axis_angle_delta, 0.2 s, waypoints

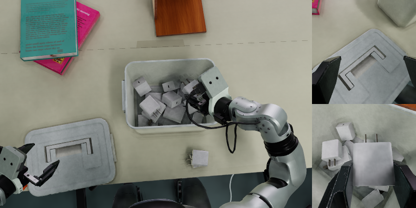R 324 -103 156, 58 51 -64, 56 -82 -14, 39. L 184 278 146, 64 -52 -56, -56 -82 12, 78. Camera 78 7 918, 28 -1 -96, -5 -100 0

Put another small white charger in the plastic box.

right position: -0.2 1.6 -0.9; rotation: -0.17 0.67 0.72 2.9; gripper: 2.7
left position: -1.4 3.1 -2.0; rotation: -0.09 0.55 0.83 5.4; gripper: 7.9
